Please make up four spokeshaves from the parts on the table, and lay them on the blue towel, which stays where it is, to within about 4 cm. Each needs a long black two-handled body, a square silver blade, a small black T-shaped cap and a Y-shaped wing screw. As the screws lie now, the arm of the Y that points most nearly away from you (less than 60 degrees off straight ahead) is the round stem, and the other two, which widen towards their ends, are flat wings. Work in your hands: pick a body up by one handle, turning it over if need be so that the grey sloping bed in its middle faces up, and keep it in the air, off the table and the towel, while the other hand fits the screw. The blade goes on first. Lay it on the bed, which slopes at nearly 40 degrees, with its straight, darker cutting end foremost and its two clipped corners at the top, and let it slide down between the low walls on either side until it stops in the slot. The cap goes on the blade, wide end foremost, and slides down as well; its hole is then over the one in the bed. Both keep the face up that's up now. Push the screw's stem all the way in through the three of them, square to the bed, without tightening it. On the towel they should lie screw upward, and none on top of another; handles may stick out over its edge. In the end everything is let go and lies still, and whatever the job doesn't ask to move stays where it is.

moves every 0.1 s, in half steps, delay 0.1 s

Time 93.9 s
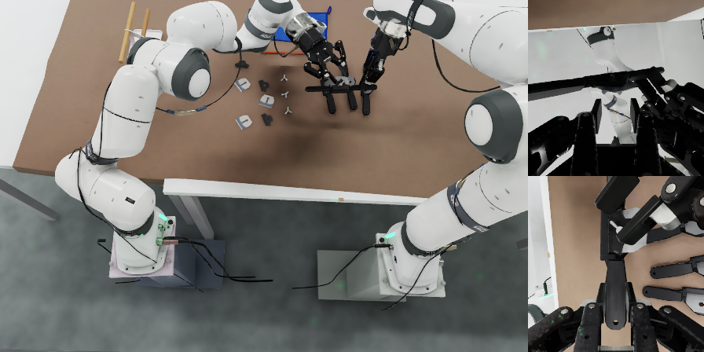C568 R579745419475588460509543590024e619643335 L562737424556507418581476553049e448694395

L401452539543506518507
L416474525537506519500
L411492510539506518500
L402510498543508518500
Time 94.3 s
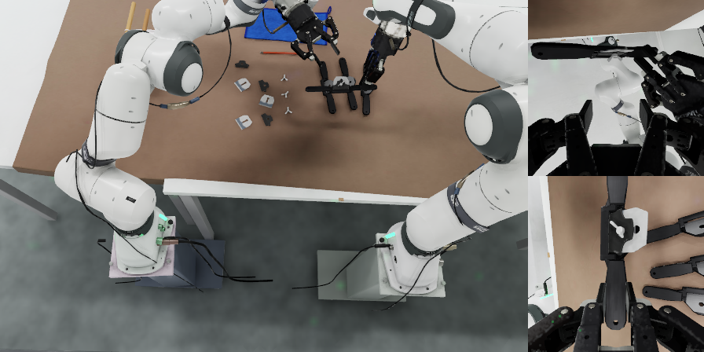C568 R579745419475588460509543590024e619643335 L552728431554525420583471547057e444686393

L392522490549508517500
L384522488553508520500
L383522486557506520500
L382522484557506520500
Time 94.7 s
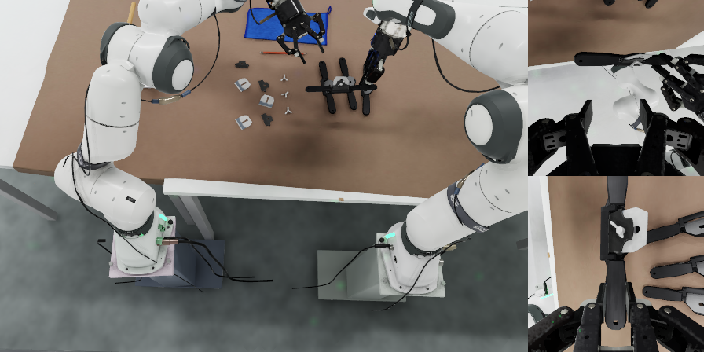C568 R579745419475588460509543590024e619643335 L541730432549544425587467537057e441677388

L383522481557504520500
L384526479557504520500
L384528479557506520500
L383528477559506519500
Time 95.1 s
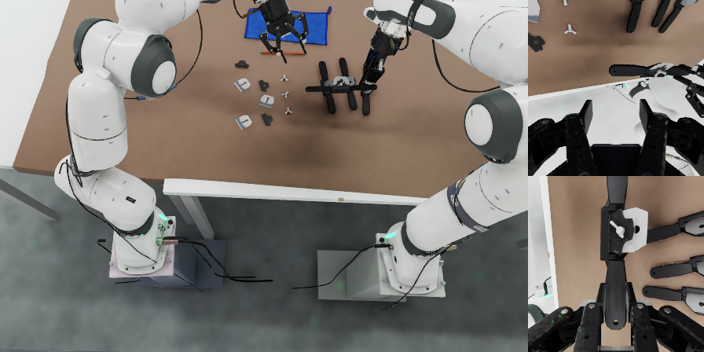C568 R579745419475588460509543590024e619643335 L526732432543568440590464524057e434661374

L383526477558508517500
L381524478558508517500
L381522478558508517500
L379522479559508519500
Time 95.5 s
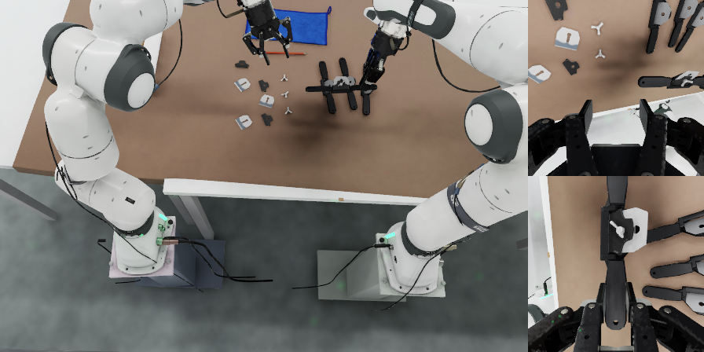C568 R579745419475588460509543590024e619643335 L514734432537584459593465511057e427651360

L379520479559508519500
L377520480558508517500
L376518478558508517500
L375518479558508517500
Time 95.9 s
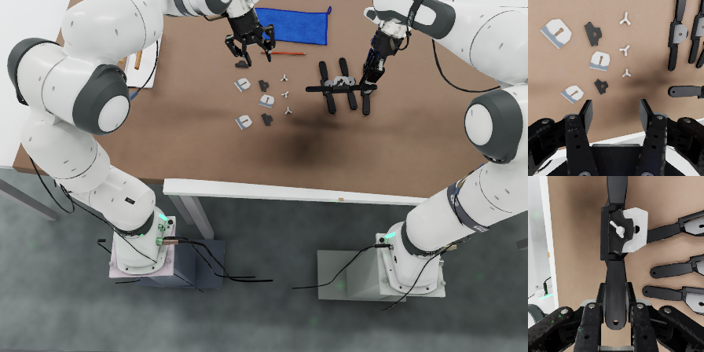C568 R579745419475588460509543590024e619643335 L500737432530594483595470500057e420645344

L374516477558508517500
L375514476556508517500
L401510477543508514500
L408508478538508512500
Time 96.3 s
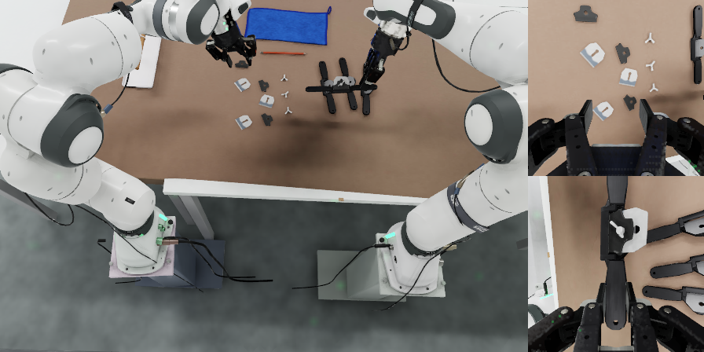C568 R579745419475588460509543590024e619643335 L486739431524597505597476491057e413643329

L414506486533506512500
L419506490533506512500
L427506490529506512500
L436504490526504511500
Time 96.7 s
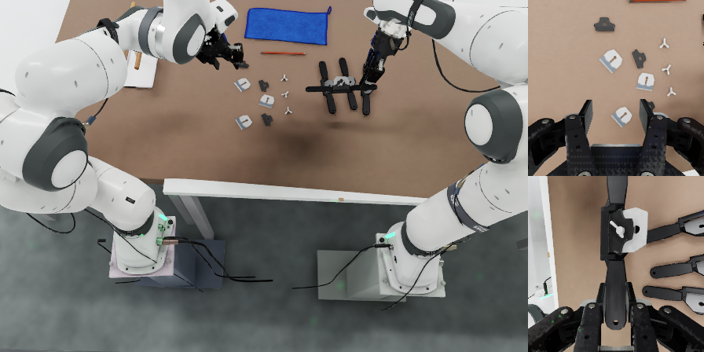C568 R579745419475588460509543590024e619643335 L479740431522596515597480487057e408644321

L444502488522504509500
L450500490521504510500
L451500491518504509500
L453500492518504509500
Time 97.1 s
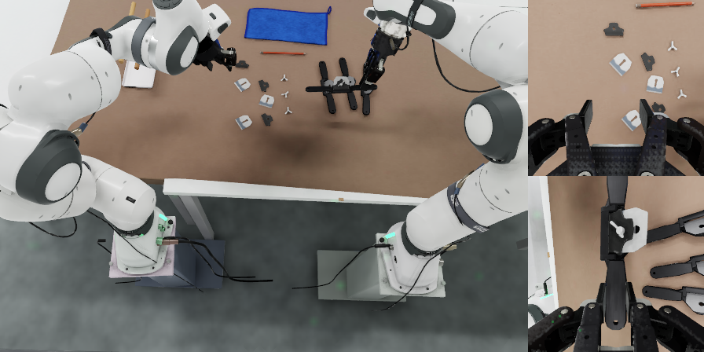C568 R579745419475588460509543590024e619643335 L474740430521595522597483484057e406645315

L453498492518504509500
L456498493516504510500
L462498492513504509500
L469496491513502507500
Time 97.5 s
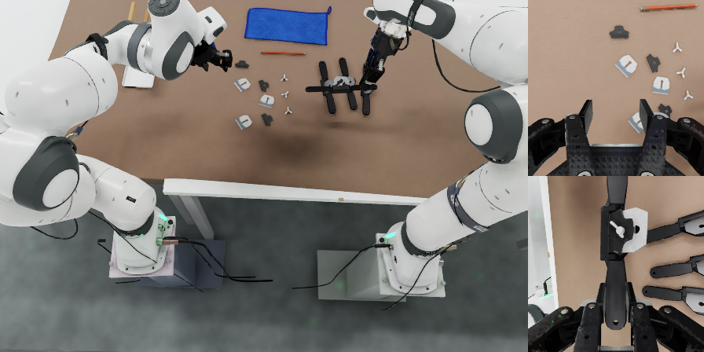C568 R579745419475588460509543590024e619643335 L471741430520595525597484483057e406645313

L471496492511502508500
L474496493511502508500
L474496493511502508500
L478496493507502505500
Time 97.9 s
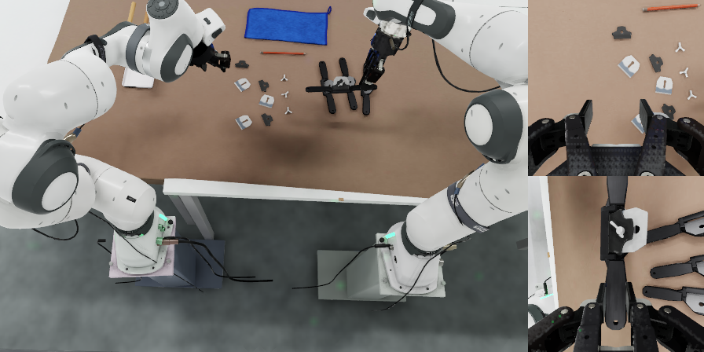C568 R579745419475588460509543590024e619643335 L469741430518594528597486482057e405646311

L486496494
L493498495
L497498499
hold
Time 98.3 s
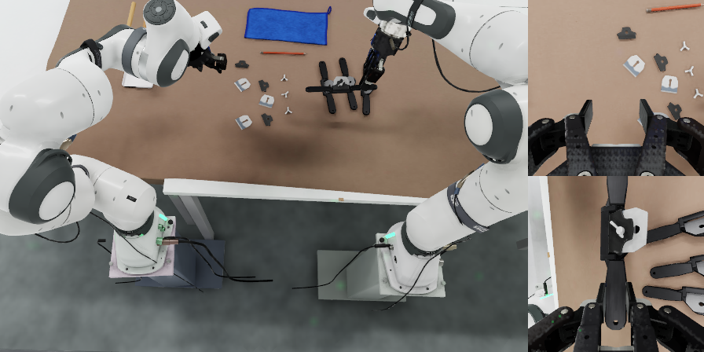C568 R579745419475588460509543590024e619643335 L467740429517594530597488481057e404646308

L505502504
L505502504
L505502504
L505502504
L505502504
L505502504
L505502504
L505502504
L505502504
L505502504
L505502504
L504502503
hold
